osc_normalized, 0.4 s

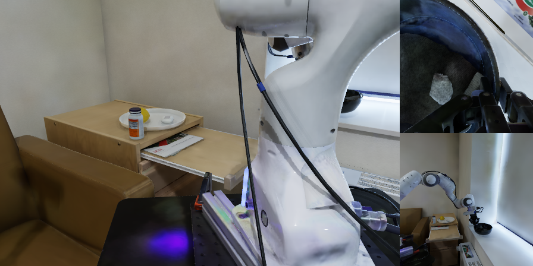R 655 -327 150, 1 -28 -96, -1 96 -28, 10. Camera -412 173 412, 94 -7 -34, -7 -100 0

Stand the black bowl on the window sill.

[0.002, -0.001, -0.002, 0.000, 0.000, 0.000, 1.00]
